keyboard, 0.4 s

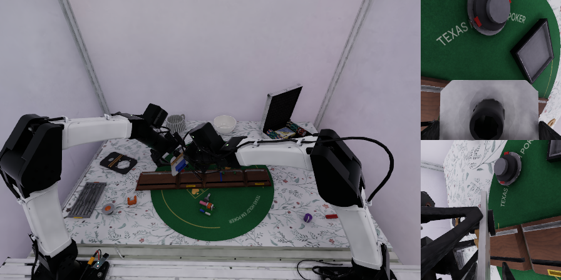R -86 523 517, -57 61 55, 64 75 -17, 23. L -133 548 553, 47 83 29, 71 -55 43, 89. Camera 655, 0 65 76, 100 0 0

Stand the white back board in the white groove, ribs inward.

R> x1 L> x12
